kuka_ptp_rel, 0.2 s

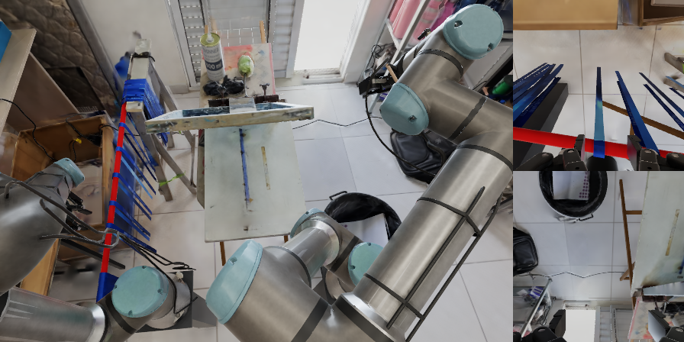R joints 44 -127 110 -94 -71 -42, 370 -347 431, 47 0 -88, 1 100 0, 88. L joints 126 -85 128 -121 -106 128, 262 544 64, 0 -35 -94, 100 -1 0, 49. Camera -133 -7 989, 49 -2 -87, -9 -100 -3

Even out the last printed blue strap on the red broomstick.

R: GRIP(87.6)
L: PTP_REL {A1 0.17, A2 -0.68, A3 -1.47, A4 2.19, A5 0.04, A6 0.17}
L: GRIP(49.0)
